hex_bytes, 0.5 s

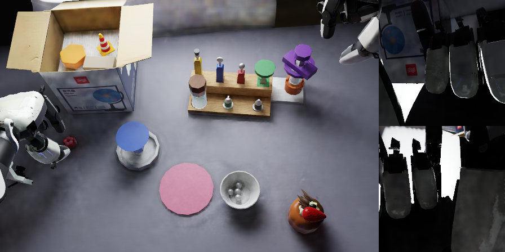R 193 506 408, -72 63 -29, 37 0 -93, 37, tips 40 102 69, 43 41 74, 22 73 5, 37 71 -9, 48 71 -25. L -294 663 336, 74 63 23, -27 -2 96, 32, tips 44 -100 70, 44 -42 73, 22 -72 11, 34 -72 -3, 47 -70 -18. Camera 712, -7 88 47, 100 8 0

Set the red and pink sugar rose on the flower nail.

80A8038007FF80B8058808008008008008008008008008008008008008008008008808628187C47BF780988800800800800800800800800800800800800800800800
